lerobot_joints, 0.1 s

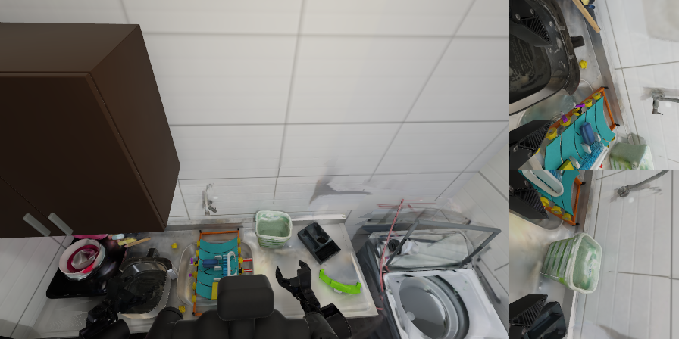R joints 51 -21 -16 -167 -28 44 -3, 328 -201 273, 87 23 -44, 26 -97 2, 102. L joints 32 8 60 -139 1 42 -77, 264 447 231, 74 -30 -60, -39 -92 -2, 103. Camera -107 -14 1352, 70 -3 -72, -1 -100 3
{"right_j1.pos": 51.4, "right_j2.pos": -21.4, "right_j3.pos": -16.2, "right_j4.pos": -167.4, "right_j5.pos": -27.5, "right_j6.pos": 44.5, "right_j7.pos": -3.0, "right_grip.pos": 99, "left_j1.pos": 32.4, "left_j2.pos": 8.2, "left_j3.pos": 60.3, "left_j4.pos": -139.2, "left_j5.pos": 0.8, "left_j6.pos": 41.5, "left_j7.pos": -76.5, "left_grip.pos": 100}

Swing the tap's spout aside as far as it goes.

{"right_j1.pos": 36.9, "right_j2.pos": -25.6, "right_j3.pos": 2.1, "right_j4.pos": -166.7, "right_j5.pos": -25.4, "right_j6.pos": 49.5, "right_j7.pos": -14.6, "right_grip.pos": 79, "left_j1.pos": 32.4, "left_j2.pos": 8.2, "left_j3.pos": 60.3, "left_j4.pos": -139.2, "left_j5.pos": 0.8, "left_j6.pos": 41.5, "left_j7.pos": -76.5, "left_grip.pos": 100}
